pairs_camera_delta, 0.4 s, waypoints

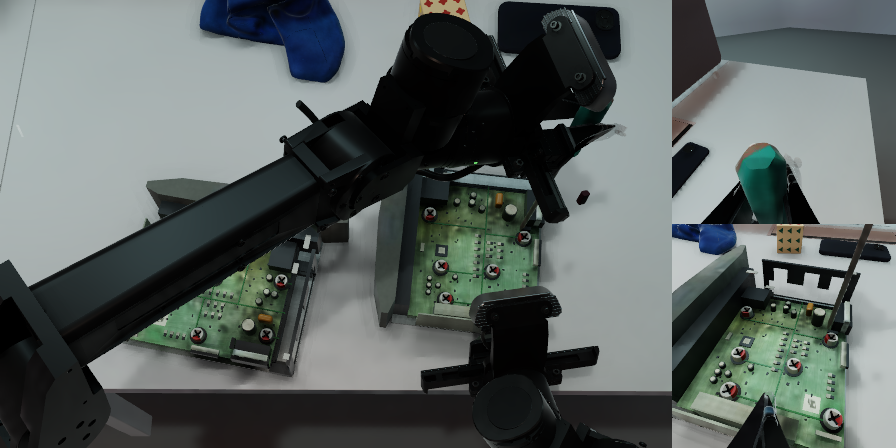R 159 91 814, -12 -66 74, 99 -13 4, 0. L 214 -88 653, 92 -12 37, 26 89 -38, 20. Camera 847, -2 -38 -93

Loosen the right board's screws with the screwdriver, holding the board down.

R: position x=+1 y=+8 z=+7 rotation rx=-1.7 ry=+1.0 rz=-1.4 | L: position x=+3 y=+3 z=-1 rotation rx=-0.1 ry=+1.1 rz=+1.5 grip=-20
